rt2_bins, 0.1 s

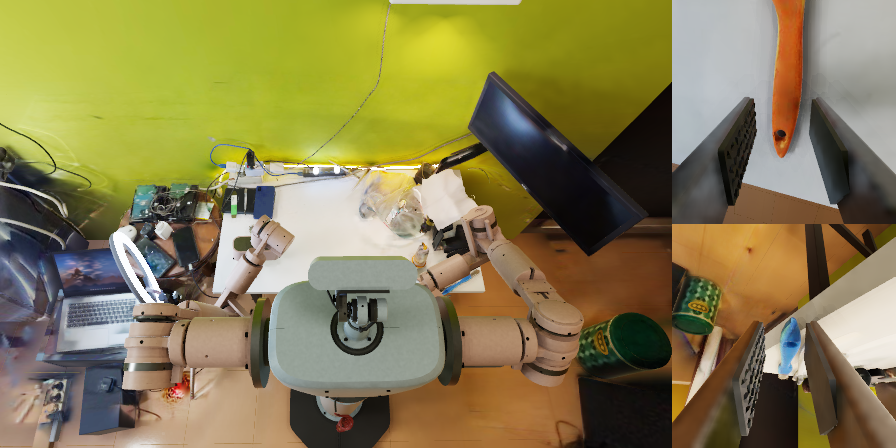R 256 -343 19, 36 -55 -75, 83 56 -1, 23. L 365 298 41, 7 21 -97, 13 -97 -20, 33. Camera -160 49 1291, 47 -2 -88, -1 -100 2

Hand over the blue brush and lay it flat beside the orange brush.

0 126 127 128 128 128 128 183 128 128 128 128 128 128 151
